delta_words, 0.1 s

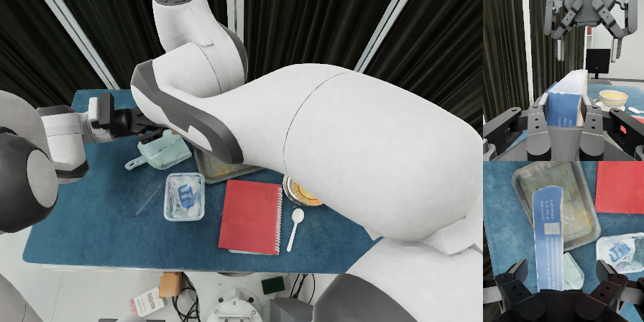R -91 604 375, -1 100 0, -8 0 -100, 85. L -184 656 398, 99 0 16, 16 0 -99, 39. Camera 843, 1 93 38, 100 -1 0

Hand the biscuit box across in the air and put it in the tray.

R right 5 down 32 away 21 ccw 1 tipleft 1 L right 0 close 39
